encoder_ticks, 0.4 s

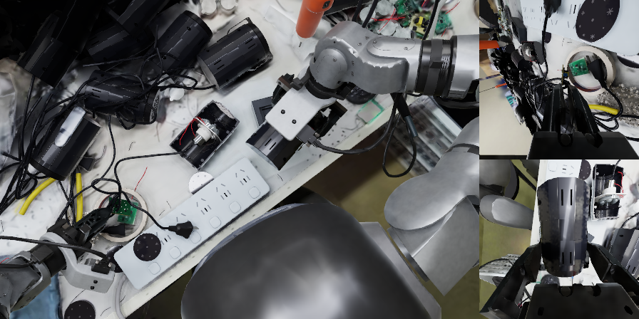R joints -42 -76 51 -25 13 22 61, 198 -150 107, -9 32 -94, 96 27 0, 68. L joints -82 77 -127 17 44 -33 41, 235 184 70, 22 -71 -67, -18 64 -74, 7. Camera 101 14 761, 14 -9 -99, -53 -85 0
1576,1185,2624,1763,2191,2304,2746,68,1118,2925,605,2245,2553,1675,2512,7

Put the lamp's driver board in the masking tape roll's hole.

1576,1185,2624,1763,2191,2304,2746,27,1127,2921,601,2262,2557,1670,2526,0
